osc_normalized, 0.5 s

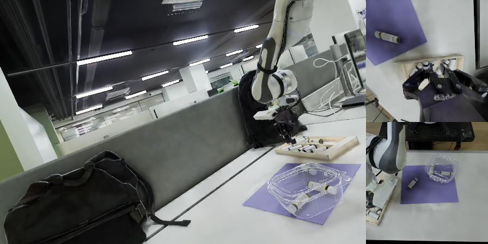R 630 -251 73, 1 0 -100, 93 -37 1, 31. Camera 70 576 393, 86 -51 -6, -49 -79 -37

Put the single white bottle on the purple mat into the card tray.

[-0.139, 0.183, 0.009, 0.008, 0.002, 0.559, 0.18]
